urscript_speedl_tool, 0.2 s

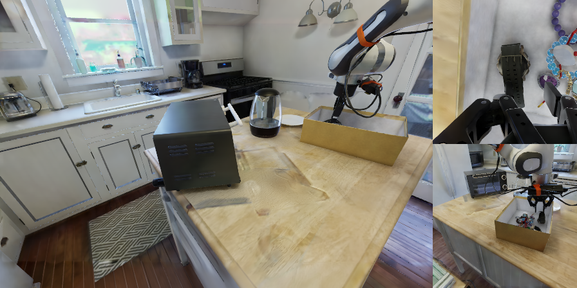R 538 303 774, 0 99 13, -55 11 -83, 40. Camera 382, -3 47 88, 100 6 0

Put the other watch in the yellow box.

speedl(in_tool([-0.010, -0.018, -0.201, 0.08, -0.08, 0.02]), a=5)
rq_move(140)
